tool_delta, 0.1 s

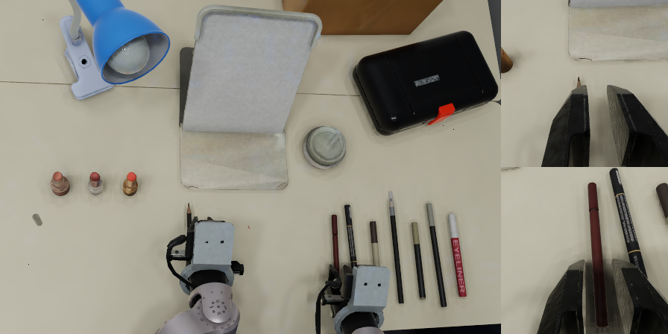R 346 860 113, 0 61 79, 100 0 -1, 21. L 124 823 170, -1 53 85, 100 0 1, 16. Camera 874, 22 93 29, 97 -23 0

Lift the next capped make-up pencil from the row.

R495499505501500499479 L499502499499500501499
